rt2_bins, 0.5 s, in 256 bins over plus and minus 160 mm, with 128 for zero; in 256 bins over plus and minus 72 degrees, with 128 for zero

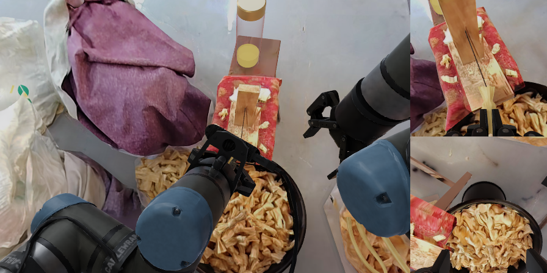R 313 -126 535, -12 23 -97, -87 -50 -1, 82. L 295 37 491, 60 -13 -79, -37 -92 -12, 8. Camera 77 5 1058, 42 14 -90, 17 -98 -8

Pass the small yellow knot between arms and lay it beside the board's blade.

0 128 126 128 127 128 128 1 136 132 128 126 123 137 255
